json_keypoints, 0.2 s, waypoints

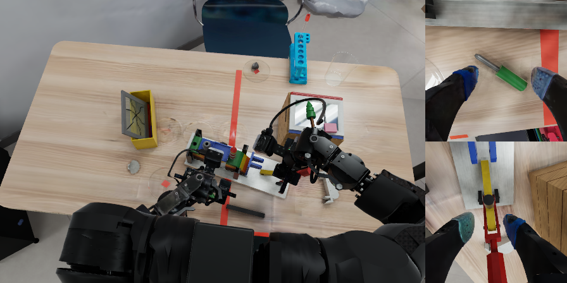R 254 -127 119, 10 7 -99, 95 -30 7, 31. L 202 65 25, 24 -4 -97, -21 -98 -1, 58. Camera -6 22 863, 38 5 -92, 13 -99 0
{"right": {"points": [242.9, -135.8, 238.1, 229.9, -119.6, 117.2, 278.8, -134.9, 120.8]}, "left": {"points": [173.8, 69.5, 141.3, 193.9, 26.6, 24.4, 210.2, 102.5, 25.1]}}

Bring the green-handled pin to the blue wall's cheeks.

{"right": {"points": [243.0, -135.6, 238.1, 229.5, -119.3, 117.1, 279.3, -134.9, 120.8]}, "left": {"points": [154.1, 82.5, 129.1, 182.0, 44.4, 14.6, 198.9, 103.7, 15.6]}}
